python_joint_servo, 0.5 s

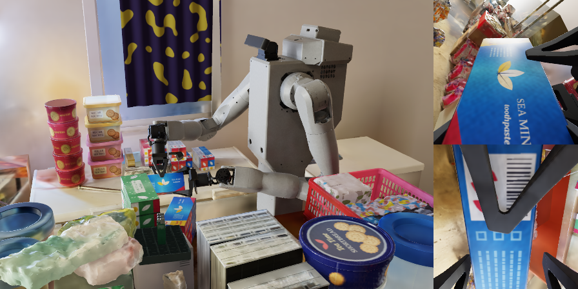R joints -35 -29 41 97 33 40 69, 581 11 72, 9 64 -76, 11 76 64, 70. L joints -15 4 -18 -116 50 11 -14, 530 36 45, 94 -30 -13, -11 -65 76, 78. Camera 926 1636 820, -32 -88 -34, -94 34 0
right.servo_j([-0.605, -0.505, 0.712, 1.699, 0.582, 0.693, 1.208])
right.gripper.move(0.070)
left.servo_j([-0.269, 0.078, -0.313, -2.028, 0.878, 0.193, -0.237])
left.gripper.move(0.078)

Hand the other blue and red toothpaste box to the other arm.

right.servo_j([-0.517, -0.634, 0.647, 1.859, 0.576, 0.550, 1.146])
left.servo_j([-0.296, 0.106, -0.267, -2.079, 0.837, 0.172, -0.307])
left.gripper.move(0.037)
